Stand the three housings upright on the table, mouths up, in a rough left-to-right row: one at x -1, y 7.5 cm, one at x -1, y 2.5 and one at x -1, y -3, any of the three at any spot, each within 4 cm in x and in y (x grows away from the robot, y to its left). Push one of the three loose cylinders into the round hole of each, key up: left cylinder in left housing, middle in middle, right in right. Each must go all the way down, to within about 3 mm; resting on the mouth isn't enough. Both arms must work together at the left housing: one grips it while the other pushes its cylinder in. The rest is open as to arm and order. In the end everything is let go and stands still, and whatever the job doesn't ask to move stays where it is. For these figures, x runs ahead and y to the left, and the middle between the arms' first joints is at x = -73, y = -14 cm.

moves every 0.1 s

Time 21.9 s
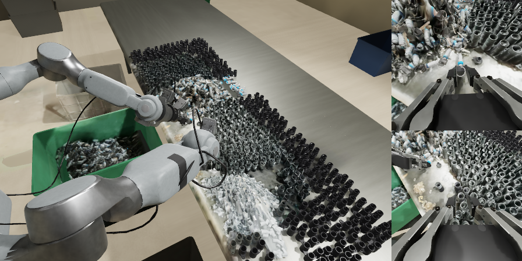C547 R516679402516577562596501474026e454590283 L493690449541574553578501437020e378609433

L499503499499500500481
L499502499499500501481
L499502499
L499502499
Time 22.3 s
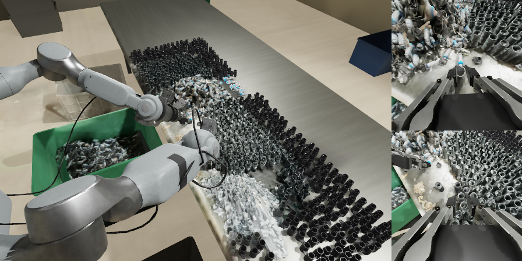C547 R516679402516577562596501474026e454590283 L493690449541574552578501438020e377608434

L500492496500503500490
L501482492500506500490
L506475484501513499490
L511470479502518497490
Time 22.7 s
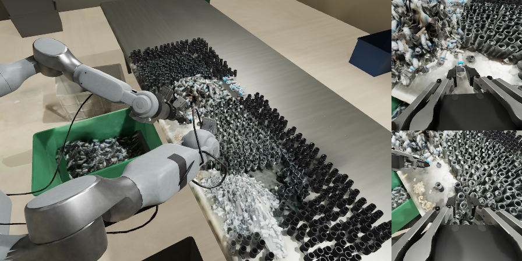C547 R516679402516577562596501474026e454590283 L493686445546575548572501430020e375606435

L510472477502519497490e481492513
L509473476502520497490e481494512
L510474476501519497490
L508474478501517497490
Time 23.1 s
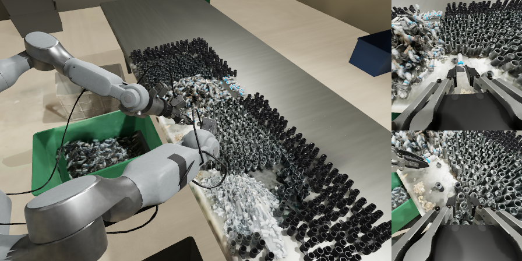C547 R516679402516577562596501474026e454590283 L497677434561572533546501411020e368602440

L506481488515526505490
L503490497530535512490
L501494502534537514490
L501494501534537515490
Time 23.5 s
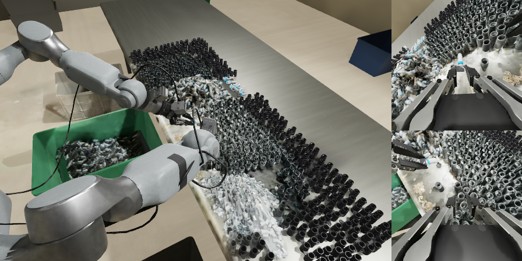C547 R516679402516577562596501474026e454590283 L498675430564571529495542409020e368592439

L501493504535537515490
L502493504535537515490e516447476
L500493507535536515490e519445469
L501491507536537514490
